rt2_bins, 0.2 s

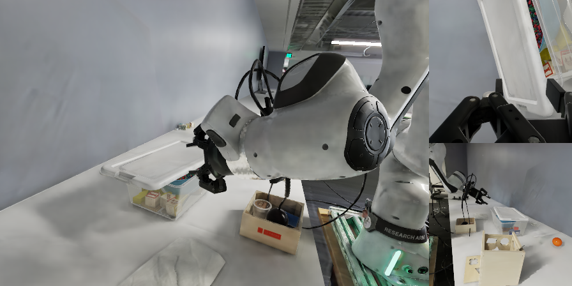R 502 190 189, 71 -57 -41, -28 31 -91, 54. Camera 349 614 366, 24 -93 -29, -96 -27 9

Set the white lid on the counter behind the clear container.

0 136 150 112 108 117 137 99
